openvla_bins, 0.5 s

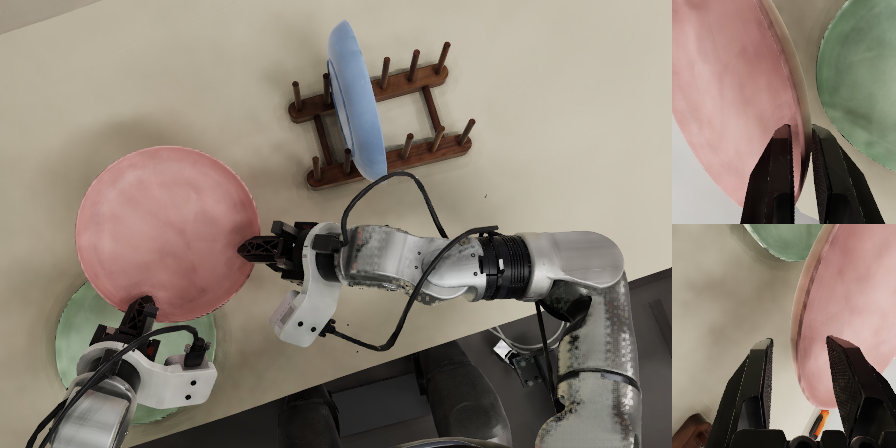R -85 30 725, -77 -3 64, -60 -33 -73, 30. L -200 90 702, -2 -48 88, -34 83 45, 6. Camera 836, 0 -21 -98

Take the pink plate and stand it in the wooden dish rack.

123 129 133 127 128 127 0 128 128 128 128 128 128 0
